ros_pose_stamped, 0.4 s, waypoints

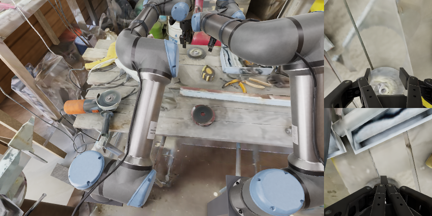R 785 -146 59, 3 7 -100, -94 34 0, 0. L 837 0 55, -2 -6 -100, 94 -34 1, 58. Camera -111 -4 765, 54 11 -83, 12 -99 -6
right_pose: {position: {x: 0.7853, y: -0.1457, z: 0.0588}, orientation: {x: -0.574, y: 0.818, z: 0.020, w: 0.032}}
right_gripper: {position: 0.0000}
left_pose: {position: {x: 0.8368, y: -0.0002, z: 0.0550}, orientation: {x: 0.819, y: 0.572, z: -0.024, w: 0.021}}
left_gripper: {position: 0.0580}

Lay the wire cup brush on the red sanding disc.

right_pose: {position: {x: 0.7842, y: -0.1459, z: 0.0188}, orientation: {x: -0.573, y: 0.819, z: 0.019, w: 0.032}}
left_pose: {position: {x: 0.8365, y: -0.0004, z: 0.0143}, orientation: {x: 0.819, y: 0.573, z: -0.024, w: 0.020}}
left_gripper: {position: 0.0577}
